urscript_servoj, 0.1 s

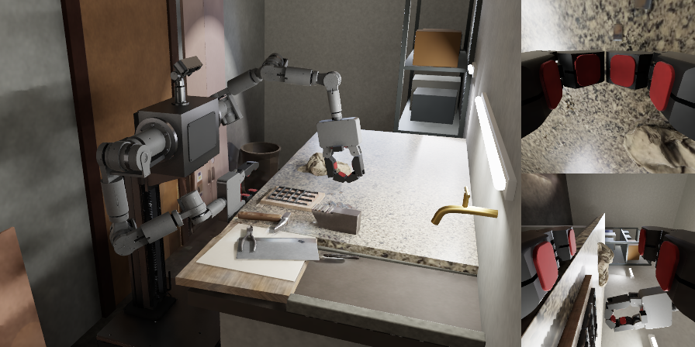R joints 93 -93 49 107 69 -49 28, 235 180 50, 7 100 0, 0 0 100, 106. L joints 152 -93 -74 -34 -19 -74 -74, 614 312 25, 20 -3 -98, -96 19 -21, 1. Camera 936 -1679 798, -32 88 -34, 94 34 0
servoj([1.6163, -1.6291, 0.8600, 1.8591, 1.2109, -0.8567, 0.4819]) # right
rq_move(0) # right
servoj([2.6544, -1.6149, -1.2943, -0.5875, -0.3236, -1.2872, -1.2958]) # left
rq_move(253) # left

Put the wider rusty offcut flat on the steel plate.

servoj([1.6146, -1.6333, 0.8634, 1.8194, 1.2498, -0.8481, 0.4322]) # right
rq_move(255) # left
